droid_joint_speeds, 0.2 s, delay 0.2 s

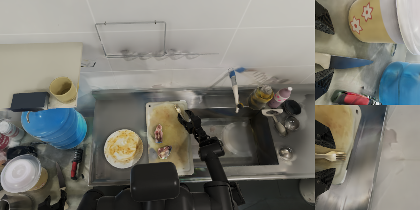R joints 1 -22 12 -90 -17 13 11, 545 -201 175, 84 35 -41, 38 -92 0, 41. L joints 49 17 31 -78 37 -10 -17, 100 607 68, 71 33 -62, 42 -91 0, 68. Camera 35 -14 1513, 39 -2 -92, -5 -100 0

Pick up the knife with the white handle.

[-0.01, 0.01, 0.00, 0.04, 0.01, -0.03, 0.01, 0.57, 0.00, 0.18, -0.24, 0.18, 0.19, -0.20, 0.08, 0.29]
